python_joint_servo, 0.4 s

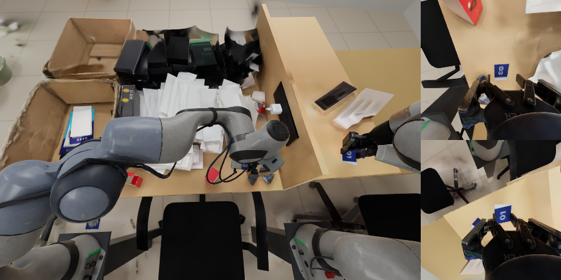R joints -9 -47 -2 -160 -2 113 11, 289 -509 274, -1 1 -100, 36 93 0, 45. L joints -37 65 -44 -67 45 116 16, 329 -230 34, 0 1 -100, 99 -16 0, 73. Camera 124 -26 793, 40 -4 -92, -4 -100 3
right.servo_j([-0.161, -0.827, -0.041, -2.800, -0.035, 1.977, 0.192])
right.gripper.move(0.045)
left.servo_j([-0.649, 1.142, -0.775, -1.168, 0.787, 2.027, 0.282])
left.gripper.move(0.073)

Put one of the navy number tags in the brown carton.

right.gripper.move(0.005)
left.servo_j([-0.654, 1.147, -0.772, -1.156, 0.780, 2.021, 0.291])
